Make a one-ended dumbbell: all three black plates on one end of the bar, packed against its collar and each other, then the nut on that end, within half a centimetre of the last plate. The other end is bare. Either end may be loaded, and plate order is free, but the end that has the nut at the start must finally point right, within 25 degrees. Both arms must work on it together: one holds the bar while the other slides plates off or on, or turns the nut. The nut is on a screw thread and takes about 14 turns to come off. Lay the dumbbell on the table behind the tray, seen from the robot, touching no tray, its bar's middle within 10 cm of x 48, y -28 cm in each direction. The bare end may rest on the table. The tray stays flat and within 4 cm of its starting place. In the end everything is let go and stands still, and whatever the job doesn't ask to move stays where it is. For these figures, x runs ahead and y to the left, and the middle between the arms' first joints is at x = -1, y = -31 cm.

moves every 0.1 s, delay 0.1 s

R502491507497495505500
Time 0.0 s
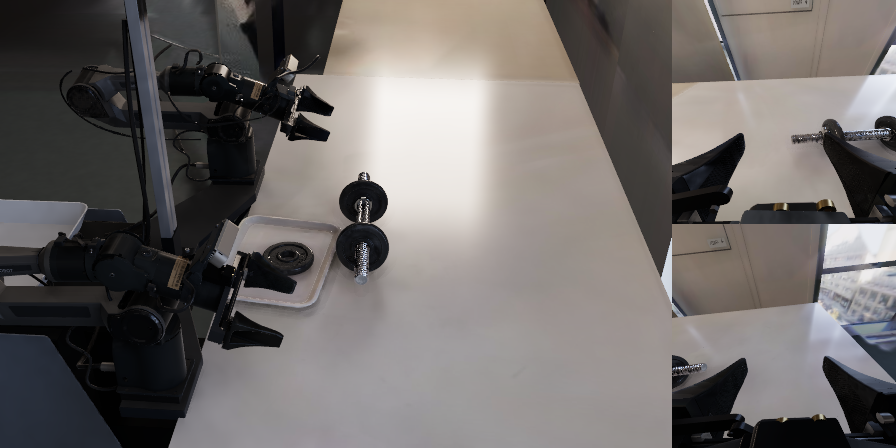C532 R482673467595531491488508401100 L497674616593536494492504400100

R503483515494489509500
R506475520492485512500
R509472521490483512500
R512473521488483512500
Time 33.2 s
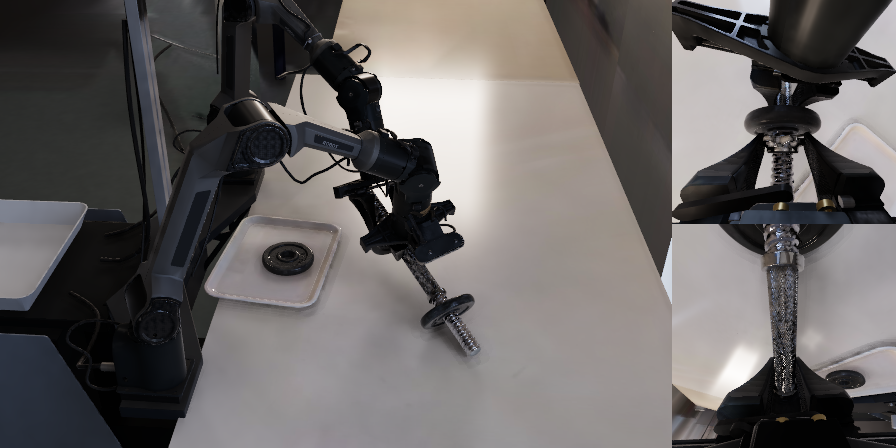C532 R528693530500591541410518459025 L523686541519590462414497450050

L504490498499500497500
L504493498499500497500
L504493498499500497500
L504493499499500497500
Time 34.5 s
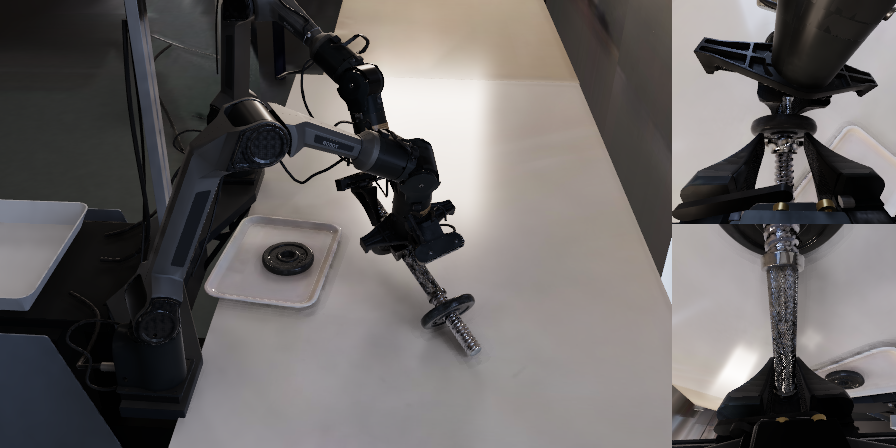C532 R528693530499591541411518459025 L523684540521590461413499450050

L487515499
L481529503
L483529503
L497521509500500503500
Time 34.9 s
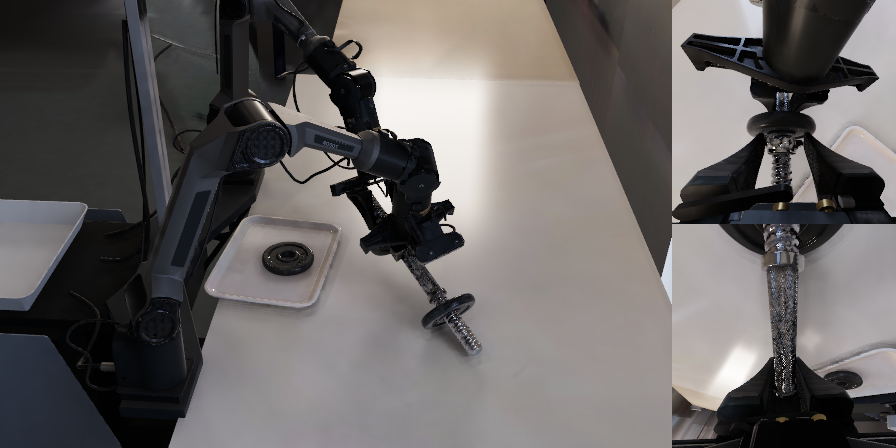C532 R527694530499591540412518457025 L522687540525588460413502451050

L509515514501500505500
L514499510501500505500
L517484505502499505500
L502484496501499504500
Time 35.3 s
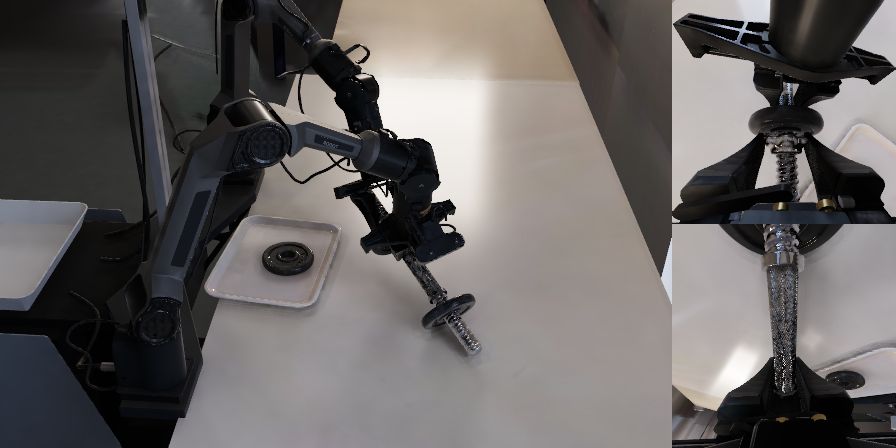C532 R528693530500591541410518460025 L524686541521589459412499452050

L488491490
L479513495
L475528499
L480529503
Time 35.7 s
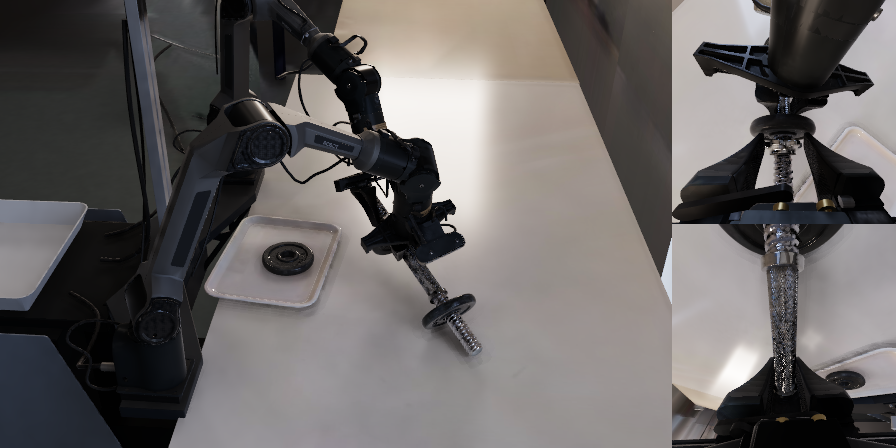C532 R528694530499591541411518458025 L522685540524588459413501451050

L495522510501499503500
L508516515502500505500
L513500510502500505500
L516485505502499505500
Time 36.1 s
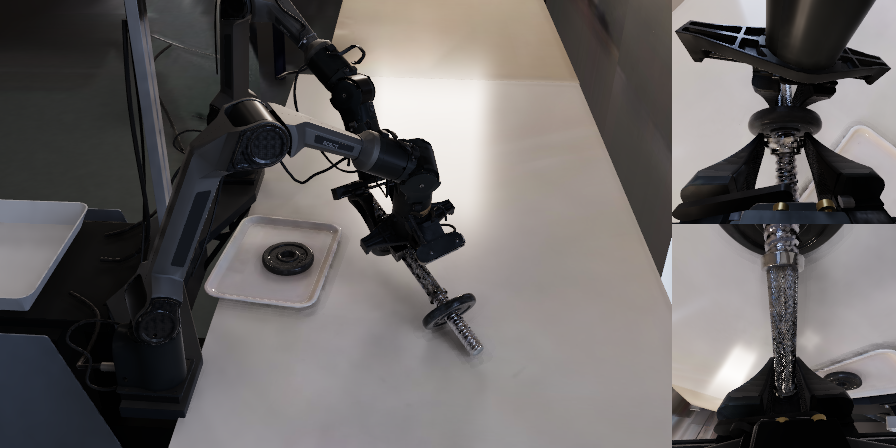C532 R528694530500591541411518459025 L524688541524588459412501452050

L501485497502499504500
R498500499 L487491491501498503500
L478513495501498502500
L474529500
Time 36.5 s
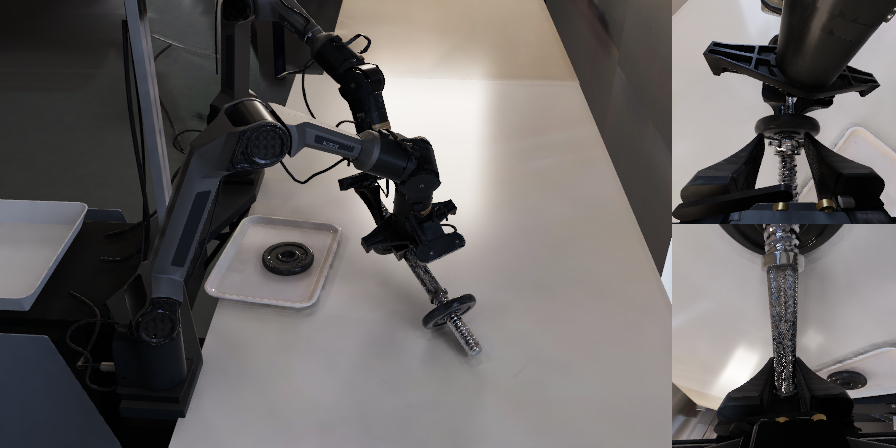C532 R528693530500591541411518459025 L523683540523589460413500451050

L479529504501499503500
L495523511502499504500
L507518516502500506500
L513501511502500506500
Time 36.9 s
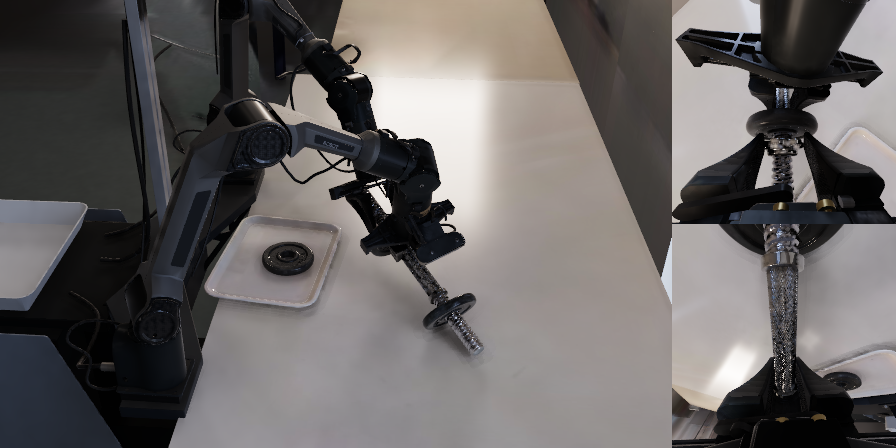C532 R528694530499591541412518457025 L522687540526587459413502451050

L516485505502500506500
L500485497502499504500
L486491492
L477513497501498502500
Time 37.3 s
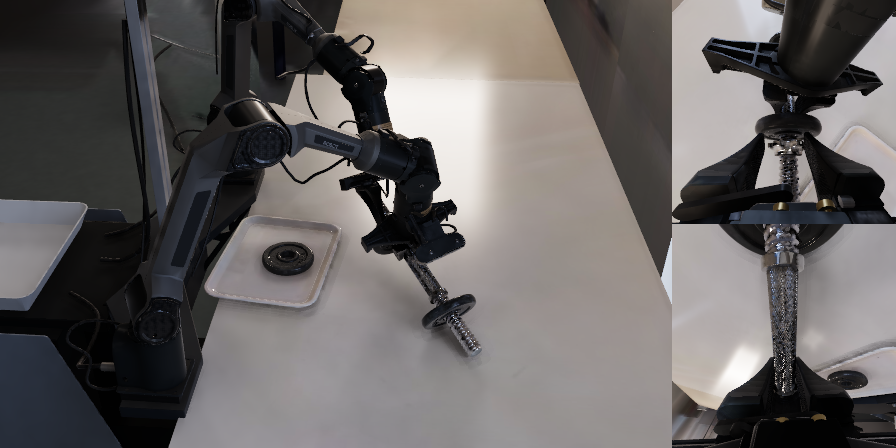C532 R528693530500591541410518460025 L525683541523589460413500451050

L473529502
L480530505501499503500
L495524512502499505500
L507517516502500506500
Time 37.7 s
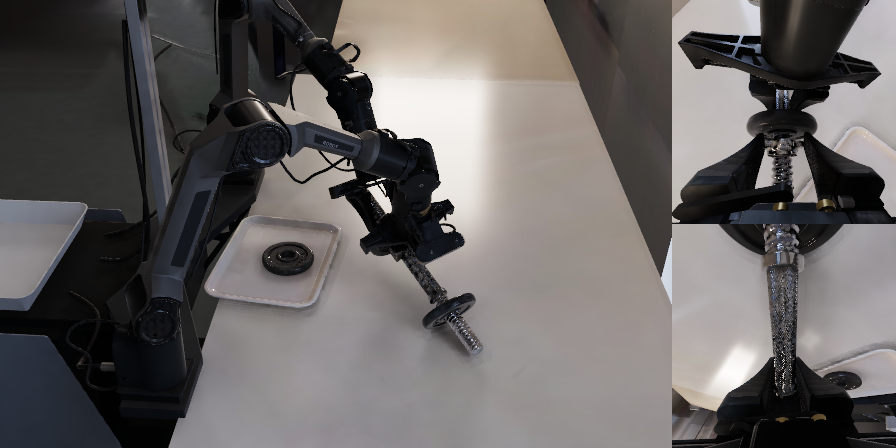C532 R527694530499591541412518456025 L522687540526587459413502451050

L513501512502500506500
L516485506502500506500
L500485498502499504500
L486491493
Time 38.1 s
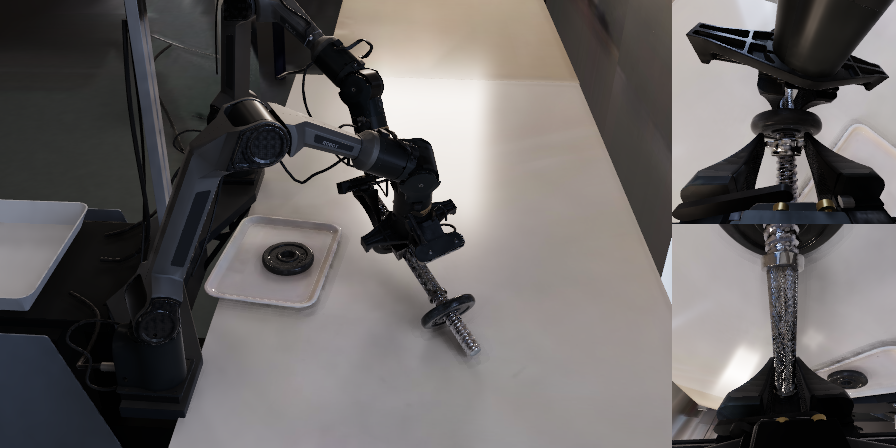C532 R528693531500591542410518460025 L525684541522589459412499452050

L477512497
L473530502501499503500
L479531506501499503500
L495523513502499504500
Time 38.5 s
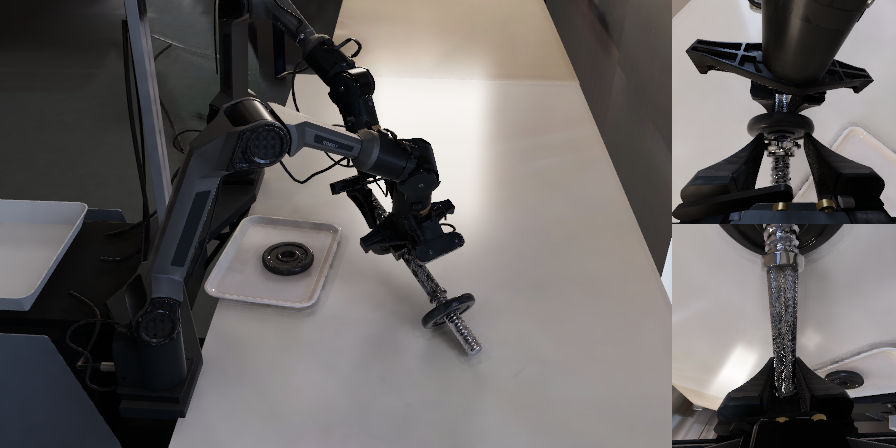C532 R527693530499591541412518457025 L522686540526587459413502451050

L507517517502500506500
L513499512502500506500
L515484506502500506500
L500484498502499504500
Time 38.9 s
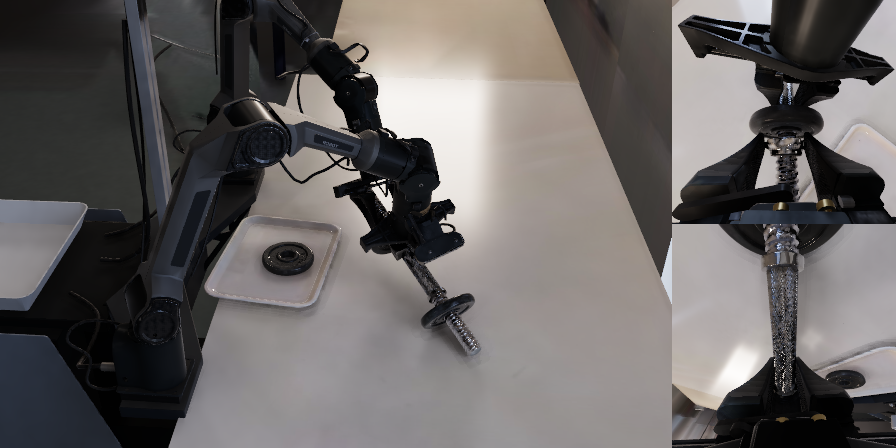C532 R528693531500591542410518460025 L524686542522588459412499452050

L485492494502499503500
L476515498502498503500
L472531503502499503500
L478532507502499503500
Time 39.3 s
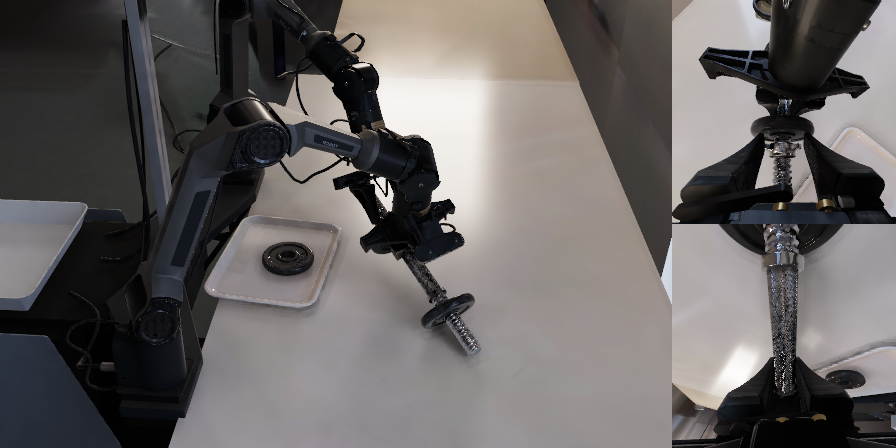C532 R528693530499591541411518458025 L522684540525588459413501451050

L494523513502500504500
L504516516502500506500
R502500501 L506513515502500506500
R502500501 L503497505503500506500
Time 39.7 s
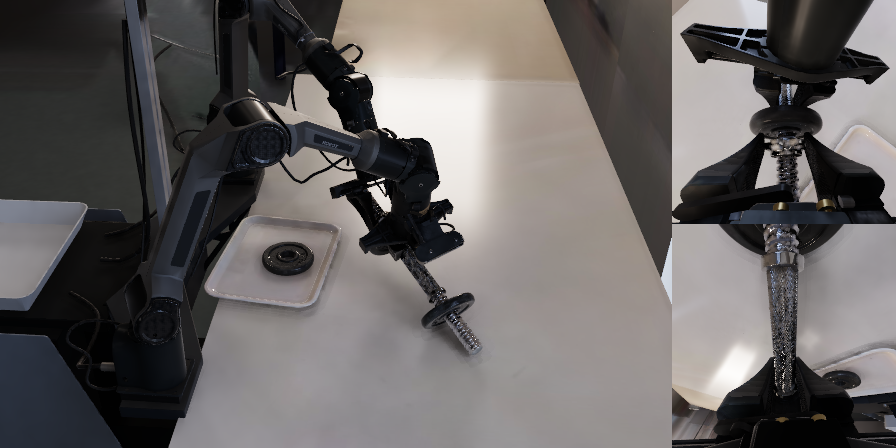C532 R528693530499591541411518458025 L523688542525587458413501451050

L502479496503500505500
L500482496502499505500
L497493500502499504500
L494502502502499504500
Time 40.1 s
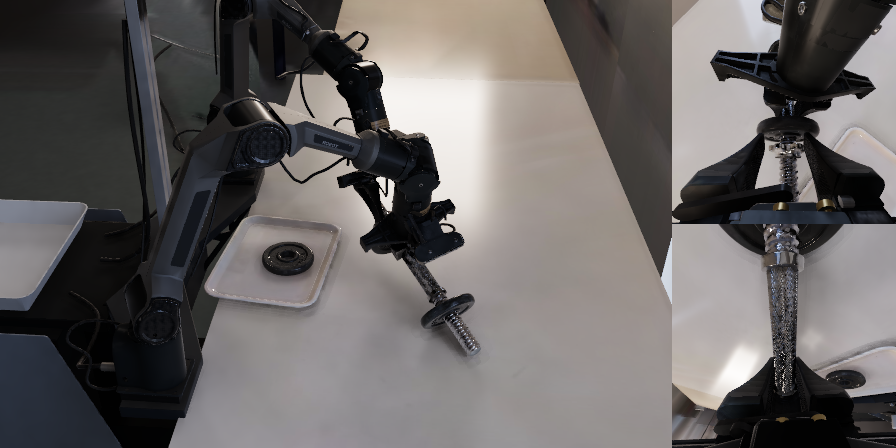C532 R528693531500591541410518459025 L525682540524588459413501451050

L494504503502500504500
L494504503502500504500
L494505503502500504500
L494505503502500503500
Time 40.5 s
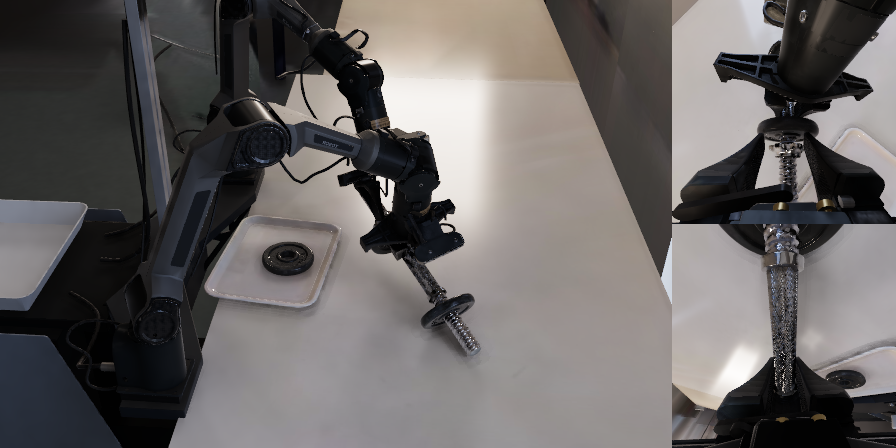C532 R528693531500591541411518459025 L525681541523588459413500451050

L496504502
L498504502
L499503502
L499502501
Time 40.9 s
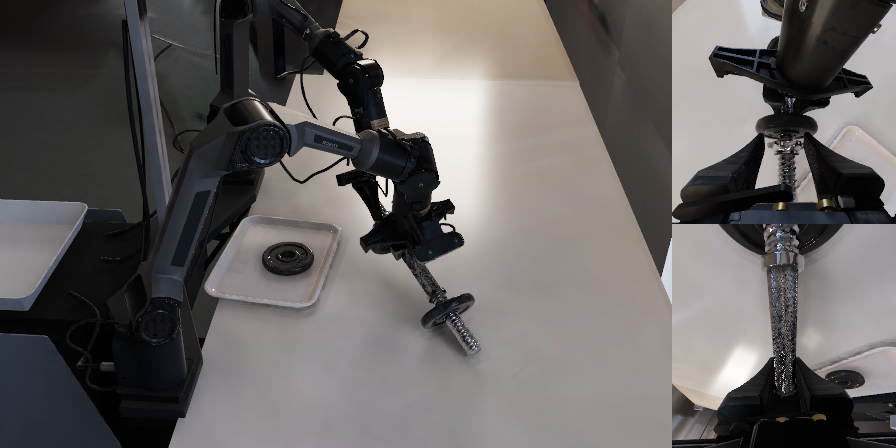C532 R528693531499591541411518459025 L524682541522589460413499450050

L499502501
L499502501
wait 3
L495504497
L491507494
L486519497
L484529501
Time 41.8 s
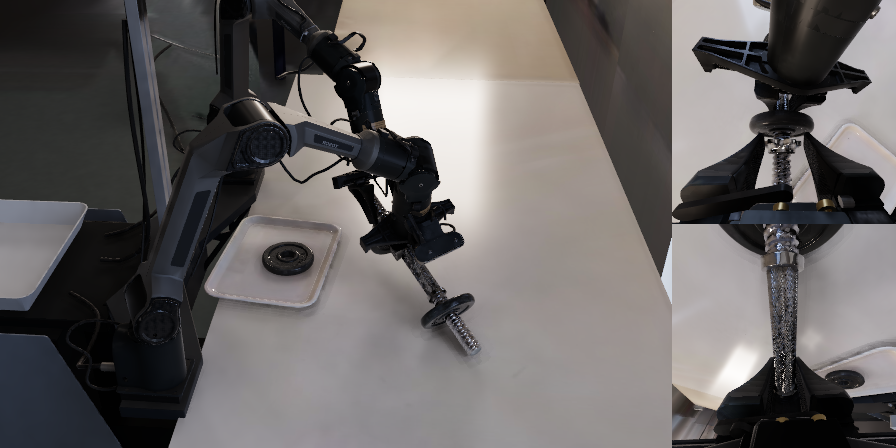C532 R528693530499591541411518458025 L522684541521590461413499451050

L487525502
L500515506
R502499500501503500490 L514505509
R502499500501503500490 L520488504
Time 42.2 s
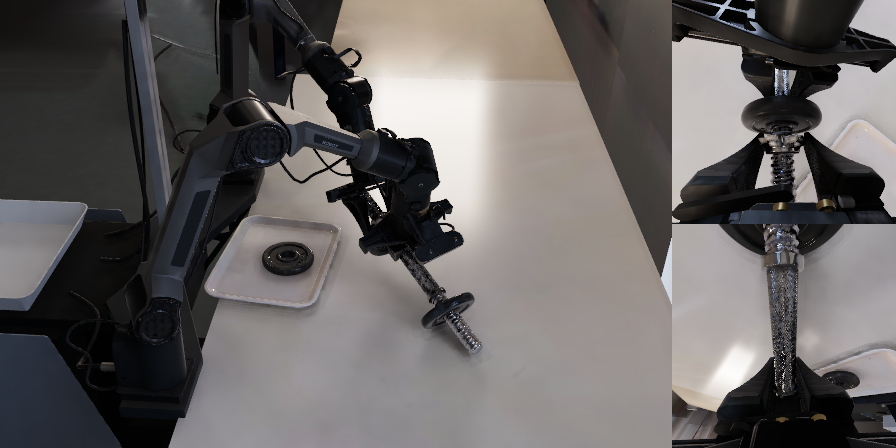C532 R527694530498591541412518456025 L521691543522590462413500451050

L523472499
L507472490
R498501499 L491481486
R498501499 L483503493
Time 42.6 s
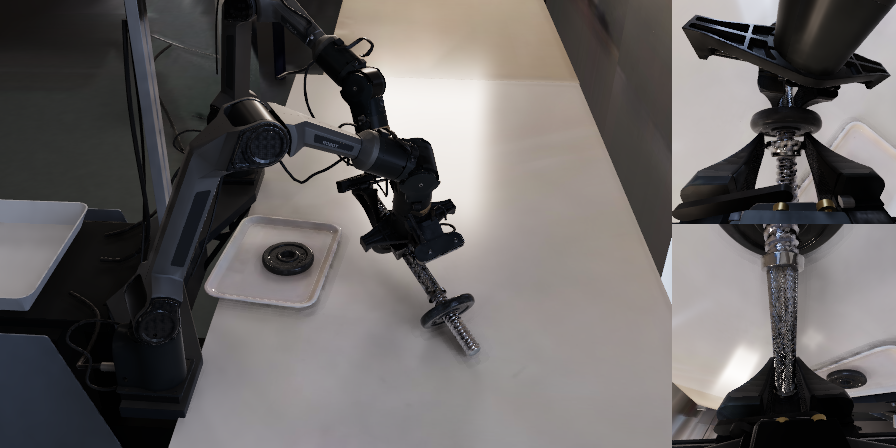C532 R528693531500591542410518460025 L523686542520590462413498451050

R498501499 L480519498
L484520500
L498513505
L512504509
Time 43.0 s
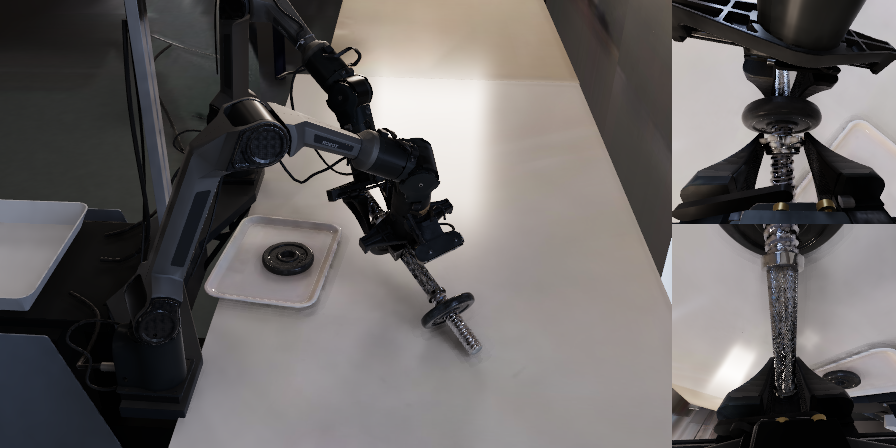C532 R527693530498591541412518456025 L520690543523590462413501450050

L519488505
L523472499
L507472490
R498501499 L490481486
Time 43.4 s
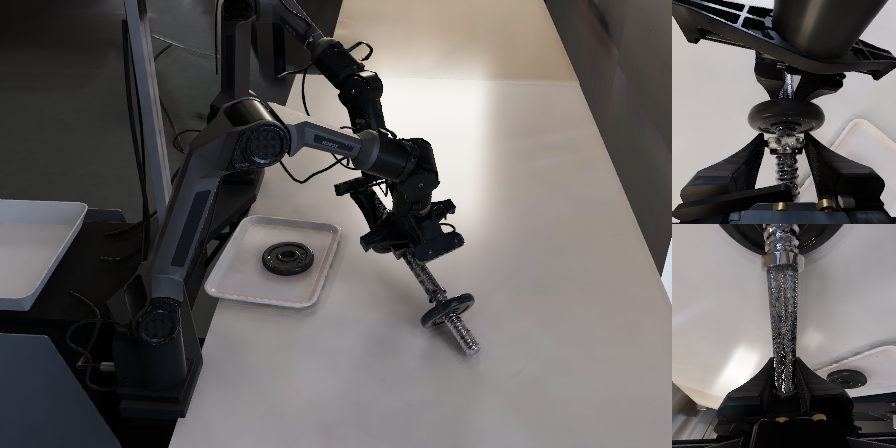C532 R528693531500591542410518460025 L523686543519590461413498451050

R498501499 L482503493
R498501499 L480519498
L484520500
L498514505
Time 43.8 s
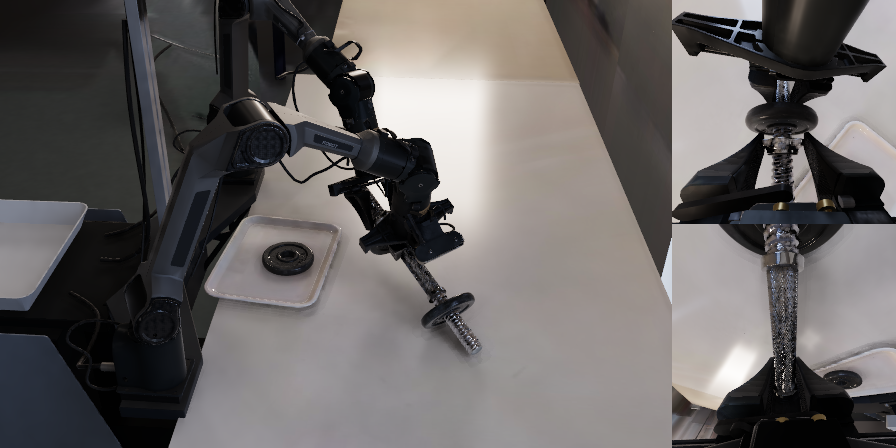C532 R527693530499591541412518456025 L520688543523590462413501450050

L513504509
R502499500 L519488505
L523473499
L507473490
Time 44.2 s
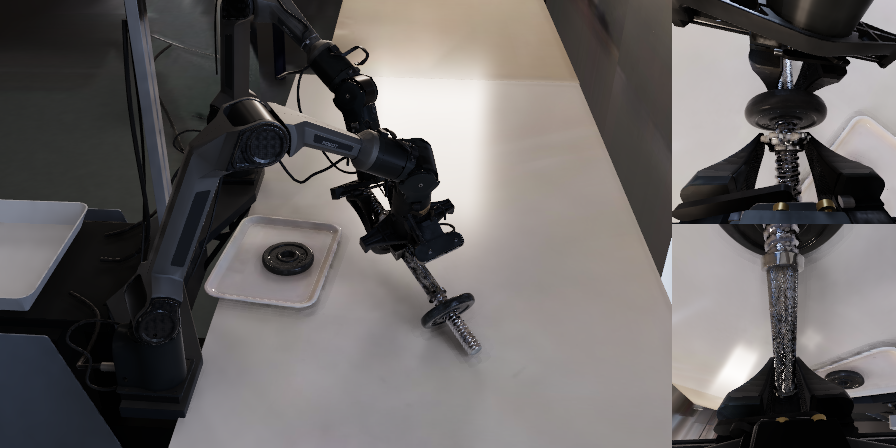C532 R528693531500591542410518460025 L522688544519590461412498452050

R498500499 L491481486
R498500499 L483503493
R498500499 L480519498
L484520500
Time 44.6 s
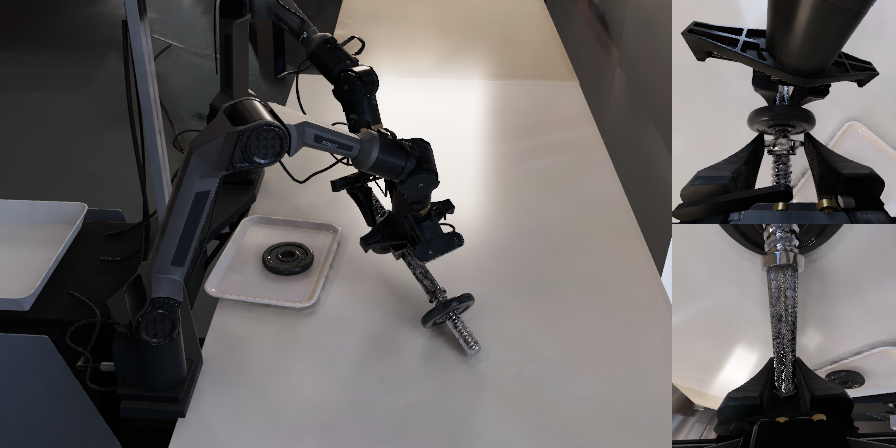C532 R527693530499591541412518457025 L520687542522590462413500451050

L499513506
R502499501 L513504509
R502499501 L520487505
L523472499
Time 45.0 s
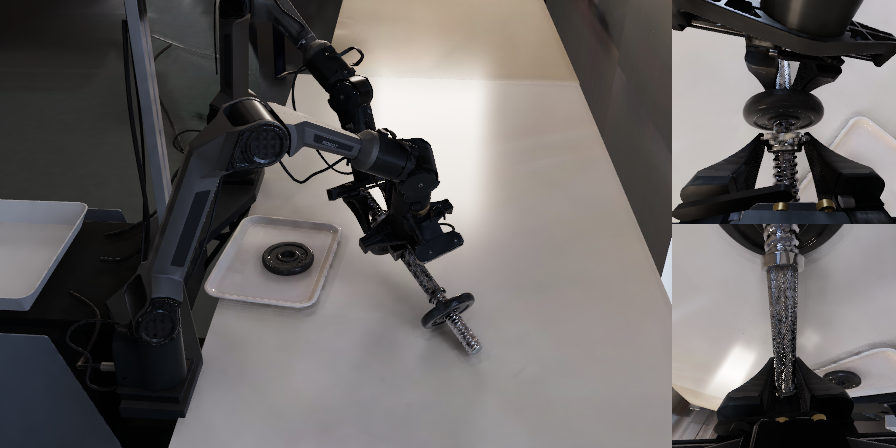C532 R528693531499591541411518458025 L521690545520590462412499452050

L507472490
L491481487
R498501500 L483503493
L480519498
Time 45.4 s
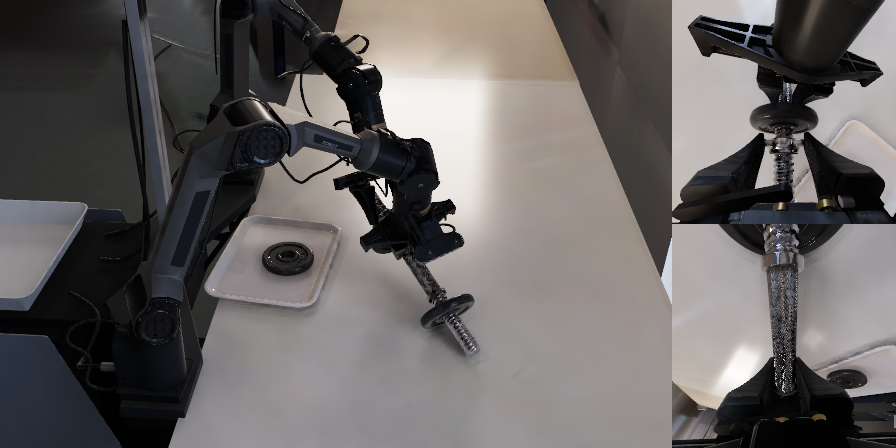C532 R528693531500591541410518460025 L522685543520590462413499451050

L484520500
L499513505
R502500501 L513503509
R502499501 L520487504
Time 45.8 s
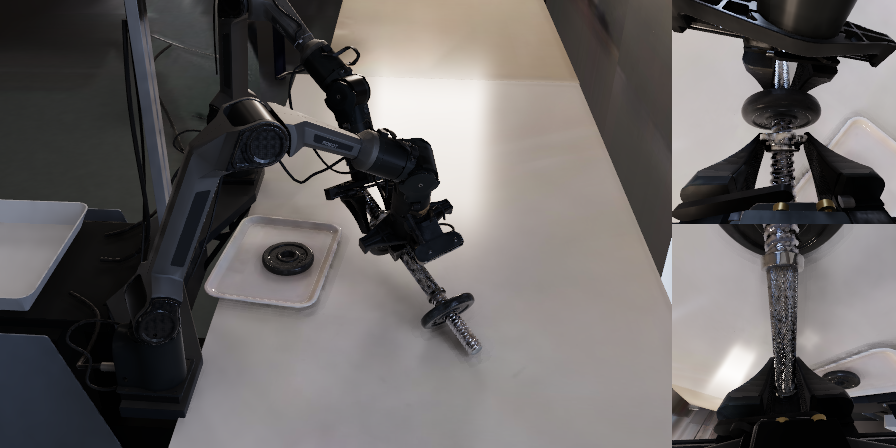C532 R527693530498591541412518457025 L520690544522590461413500451050

L523472499
L507472490
L491481487
R498500499 L483503493
